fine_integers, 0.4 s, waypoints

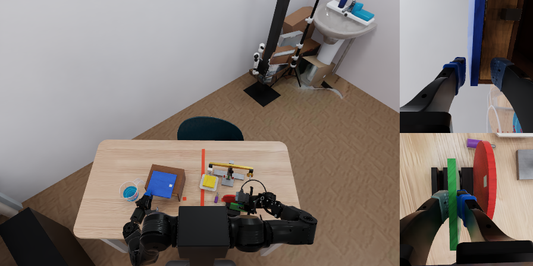R 198 -175 122, 18 54 -82, 97 -22 6, 8. L 256 262 118, 95 -31 -2, -2 -2 -100, 29. Camera -180 -2 1279, 57 1 -82, 1 -100 -1
19814,-17539,12235,-21103,-17255,-7142,799,25574,26235,11789,-10704,14481,-14459,2920

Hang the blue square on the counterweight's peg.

19816,-17550,12243,-21115,-17251,-7171,0,25587,26351,12117,-10409,14412,-14388,2852
